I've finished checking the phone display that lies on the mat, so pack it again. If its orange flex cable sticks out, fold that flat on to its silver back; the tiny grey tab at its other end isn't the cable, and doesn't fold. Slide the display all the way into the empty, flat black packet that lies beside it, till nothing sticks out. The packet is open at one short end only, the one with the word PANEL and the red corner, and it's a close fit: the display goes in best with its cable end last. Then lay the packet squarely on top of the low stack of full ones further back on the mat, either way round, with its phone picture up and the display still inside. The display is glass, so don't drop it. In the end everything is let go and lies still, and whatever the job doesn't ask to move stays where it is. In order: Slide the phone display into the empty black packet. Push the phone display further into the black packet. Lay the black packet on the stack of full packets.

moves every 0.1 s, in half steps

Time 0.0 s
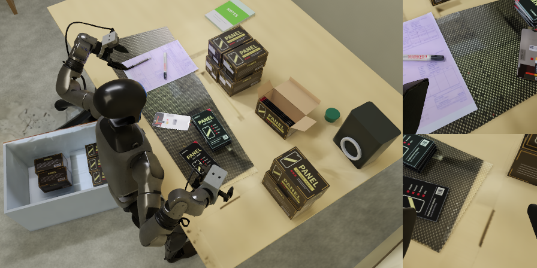C559 R512756364543560568583504445082e462748319 L428755489581559505507498400082e379748451

R496510512501492498500 L513512493500502503500
R492522524502484497500 L525524487500504503500
R487538540502472497500 L542542475499508504500
R482548549502464497500 L553552468499510507500
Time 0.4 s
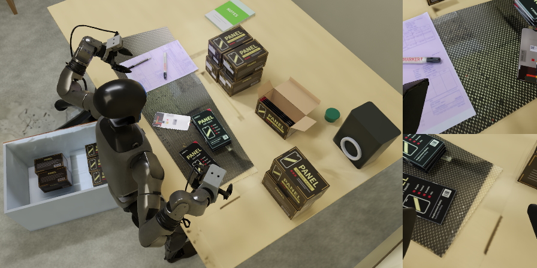C559 R511760368537557573588504453082e461751319 L433759487580559504506499400082e379750451

R484540541502470497500 L543544470499508507500e500504500
R482540542504468498500 L543544470498508509500e502502501
R482542546504466498500 L549548470499510507500
R484538541504470498500 L545538474499510504500
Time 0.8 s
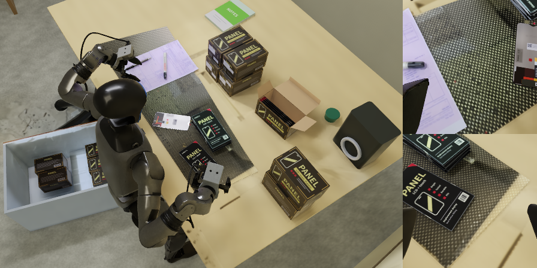C559 R508767375523555581595504470082e462755320 L441767482578563500501499400082e380751451

R482540542504468498500 L545544472499510507500
R482544546505466496500 L549548470499508507500
R484536541504470498500 L543542470499508507500
R481540541504470498500 L540546468498508509500
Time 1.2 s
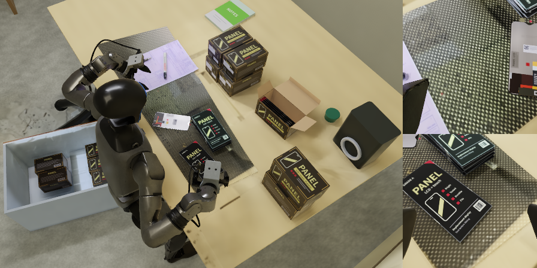C559 R506774382510552585599503486082e464758321 L448774478576565498497499400082e383753454

R479544547504466498500 L544550466500510510500
R481536541504470498500e524504506 L539544469501510508500
R478540541503468500500 L538548464500510513500
R477542546506464499500 L541552461501508516500
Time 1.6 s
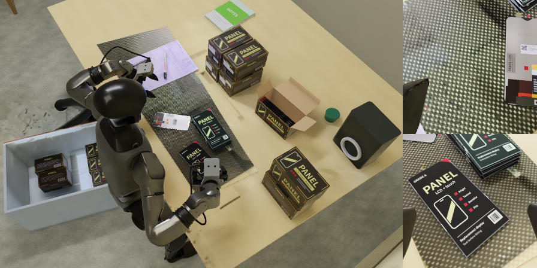C559 R504780389495549587600503504082e468760323 L455782473572569495493500400082e386754457

R481534541506470499500 L534544463500508513500
R477540540504468501500 L524550456498508519500
R473544545504464501500 L524556450500508526500
R478536538504468501500 L519544456500508523500
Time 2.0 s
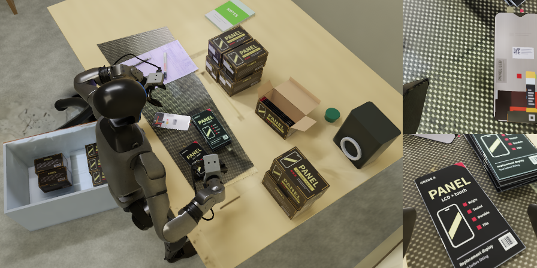C559 R501787397480546587598502522082e475764327 L462789467565576493488501401082e392754462

R472540539503466502500 L504548452499506527500
R469544547504462501500 L498550448501504531500
R465546554504458501500 L497548442503508535500
R463544547502460501500 L489550443502506537500
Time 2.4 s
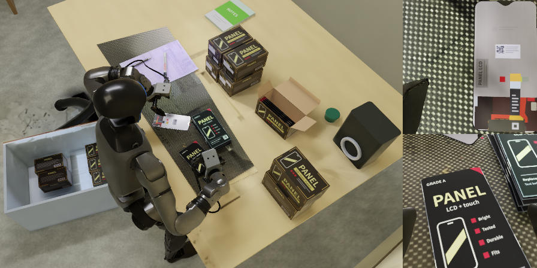C559 R498794405462543582591502541082e482769334 L464795460553584494486502401082e401755467

R465536539499466502500 L484546452500506533500
R474520523500478500500 L485532468497504523500e530500511
R478512518500482500500 L485518486499502514500e509484507
R482506519501484498500 L492506497
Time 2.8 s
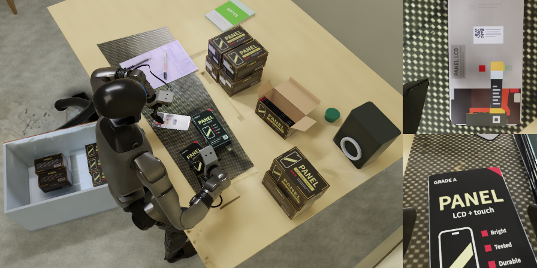C559 R494799409452544576585503552082e485773339 L462800455542591493484500401082e406756468

R483504525504484498500 L502500497
R484502521504486498500 L503498500
R486500517504486498500 L504496501
R489496514502488497500 L503496500
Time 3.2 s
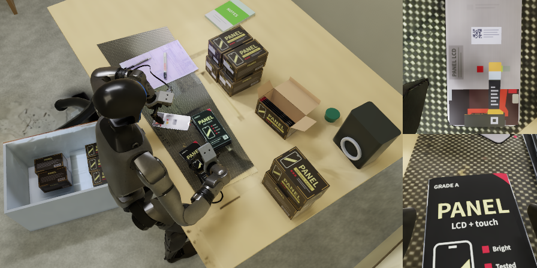C559 R492801411447544573582503558082e486775343 L462800455542590493484500401082e406755469

R489496514504490498500
R489496514504490498500
R491494515504490498500e514494511 Le499488502
R492494514504490498500e515492509 Le499488502
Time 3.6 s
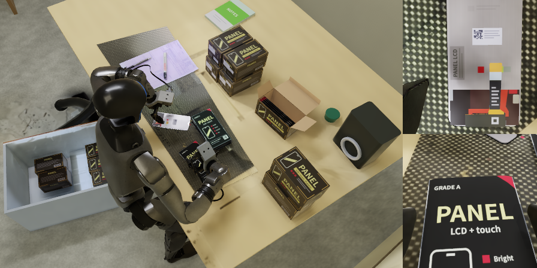C559 R491803413444544570579504561082e487775344 L462800455542590494484501401082e406755469

R491492511504492498500
R493488509506496499500 L501502496
R497486508506496499500
R497484508506496499500
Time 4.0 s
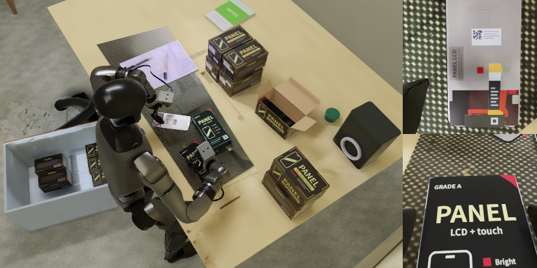C559 R490803413443545569579504562082e488775345 L462800455542590493484500401082e406754469

R497484508506496499500
R497484508506496499500
R498486506
R498492503
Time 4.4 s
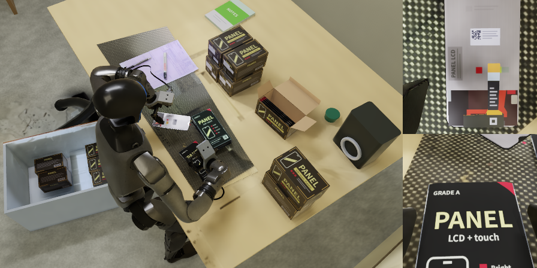C559 R490802414443543569578502563082e488774345 L462800454542590493484500401082e406754469

R499496502
hold
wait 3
L500514500501500506500
L500526500503498512500
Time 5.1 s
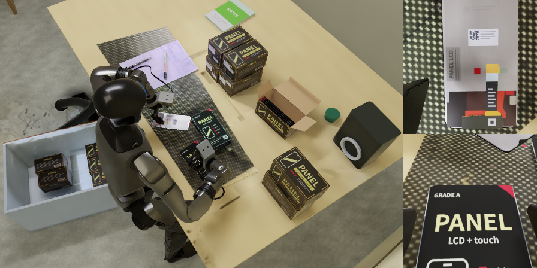C559 R490801414442543569577502563082e489774345 L463800454541591493483500401082e407755469

L498526503503498512500
L492528501501498511500
L491526498498500509500
L497526500499500507500
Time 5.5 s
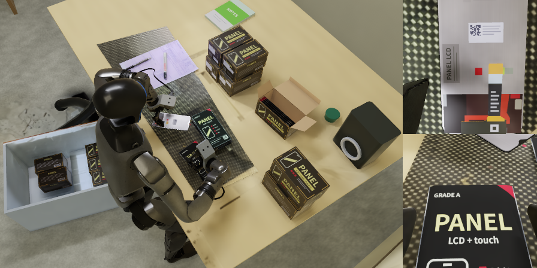C559 R490801414442543569577502563082e489774345 L462805454536593494484500401082e409757469

L498522503
L499516502e506498502
L500514500502498504500e505494504
L501514498
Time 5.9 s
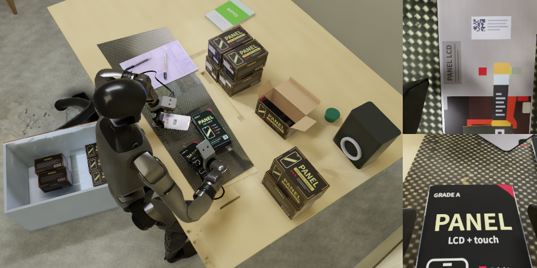C559 R490801414442543569577502563082e489774345 L462807455534594495484501401082e410758469

L500514497
L498514496
L501510498
L503506500
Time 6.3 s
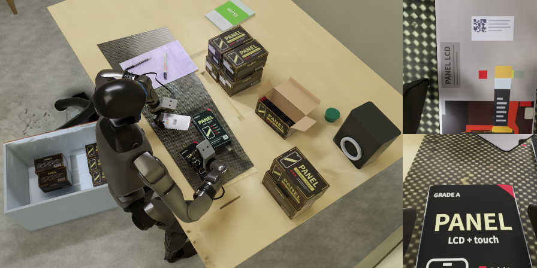C559 R490801414442543569577502563082e489774345 L462809455534594495484501401082e410758469

L498506499
L497504498
L497504498
L497504498
L497504498
L497504498
L497504498
L497504498
L498504496
L498504496
L497504498
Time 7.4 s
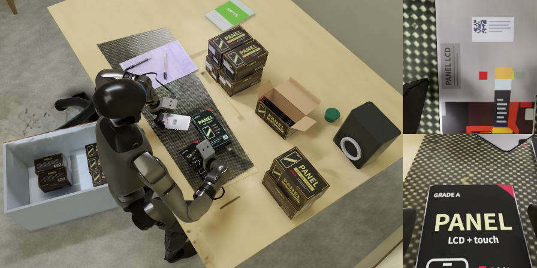C559 R490801414442543569577502563082e489774345 L462809455534594495484501401082e410758469

L498504496498500503460
L498502496498500503460
L495504496499502504460
L494502498500500503460
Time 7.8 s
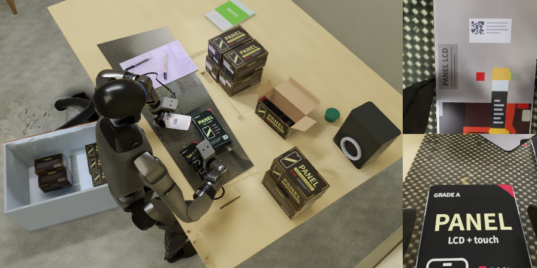C559 R490801414442543569577502563082e489774345 L463809455535594495484501401072e411758469

L486492495500508503460
L476480492499514502490
L480476487500528503490
L498476486500536497490
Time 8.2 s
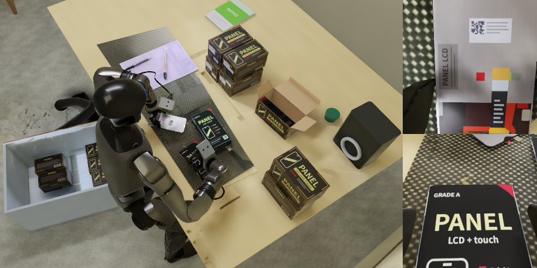C559 R490801414442543569577502563082e489774345 L459807453531595490475498403072e409755469

L514482485502542494490
L511492489504544498490
L514494488505546496490
L515494487502546497490
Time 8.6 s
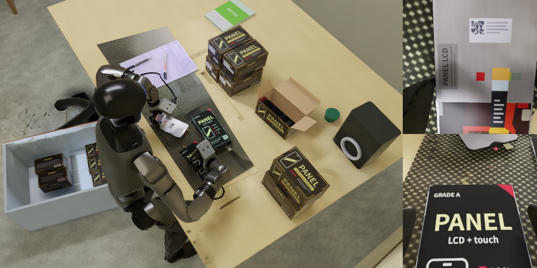C559 R490801414442543569577502563082e489774345 L461806450528594482451498413072e412754470

L518498484502546497490
L522498484502544497490
L516500489502528497490
L513502493502520497490
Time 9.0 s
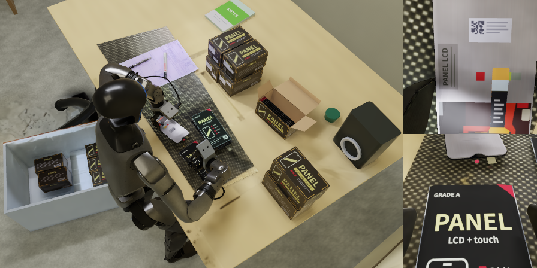C559 R490801414442543569577502563082e489774345 L463806447523594476433498426072e416753471

L515500491502514497490
L520498490501514496490
L518498494502512497490
L515498497502510497490
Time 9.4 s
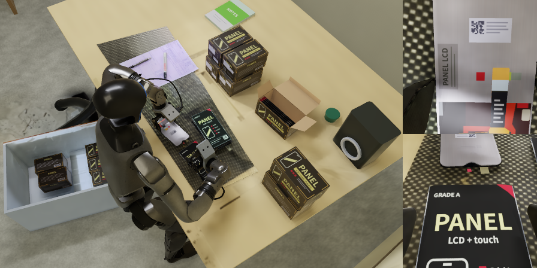C559 R490801414442543569577502563082e489774345 L464807445521594474428498431072e419754471

L516498495501512496490
L516498495501510496490
L518496496502510494490
L514494498502506494490
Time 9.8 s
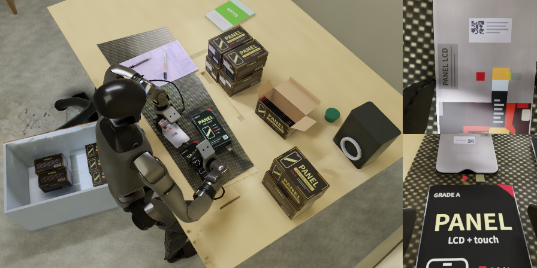C559 R490801414442543569577502563082e489774345 L465808444520594473424497435072e420755471

L512494501502504494490
L510492503
L510492503
L510492503
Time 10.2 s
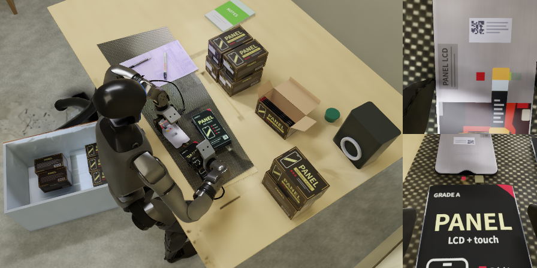C559 R490801414442543569577502563082e489774345 L466808444520594473423498436072e421755471

L509492505
L508494503
L506494502
L504496501
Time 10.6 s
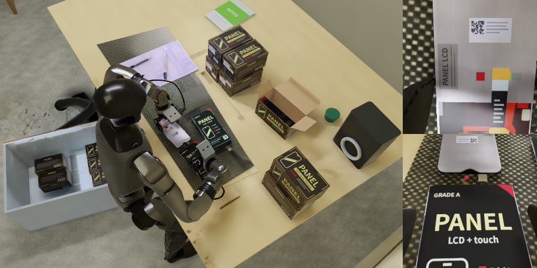C559 R490801414442543569577502563082e489774345 L467807444521594473423499436072e421754471

hold
hold
hold
L501500496500498503490
L502502491
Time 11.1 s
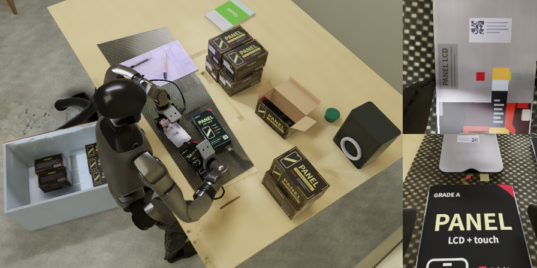C559 R490801414442543569577502563082e489774345 L467807444522594474423500436072e421755471

L501502488502496504490
L501504488
L504504488
L501502493
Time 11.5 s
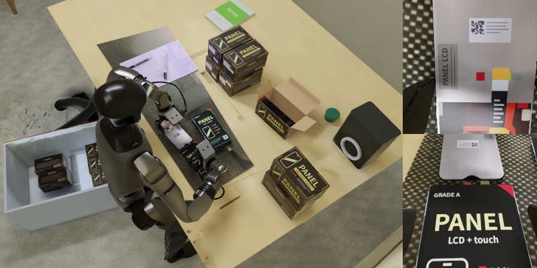C559 R490801414442543569577502563082e489774345 L468807442521595475424500435072e423756471

L502502494
L501502496
L501502496
hold
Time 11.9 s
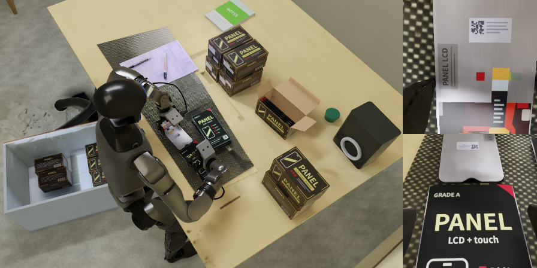C559 R490801414442543569577502563082e489774345 L468807442521595476424500435072e424757471

hold
hold
L498502496
L499502494498500503490
L501502493
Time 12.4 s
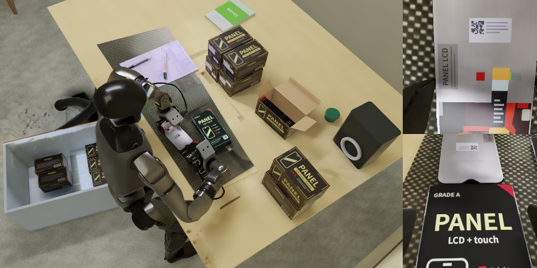C559 R490801414442543569577502563082e489774345 L469807441521595475424500435072e425757470

L502502494
L499502494
L500502497
L501502496
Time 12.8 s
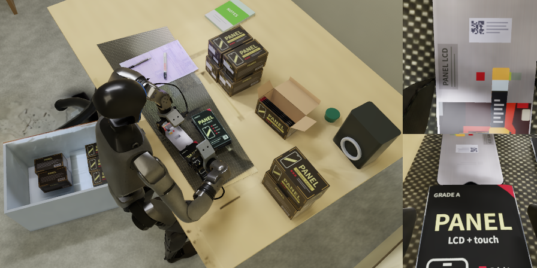C559 R490801414442543569577502563082e489774345 L469808441520595475424499435072e426757470

L501502496
L501502496
L501502496
L502502494
